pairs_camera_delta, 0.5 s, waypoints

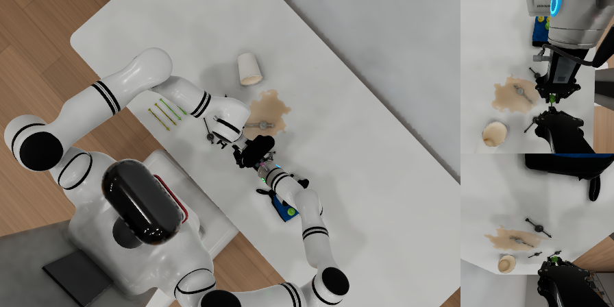R 26 -23 1259, -51 -48 71, -71 70 -5, 20. L 1 -48 1264, 0 6 100, -71 70 -4, 2. Camera 1321, 0 -7 -100

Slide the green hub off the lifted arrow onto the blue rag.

R: position x=+76 y=+63 z=-6 rotation rx=+0.3 ry=+0.3 rz=+4.2 grip=-7 | L: position x=-13 y=-11 z=+1 rotation rx=+0.0 ry=-0.5 rz=-6.6 grip=-2
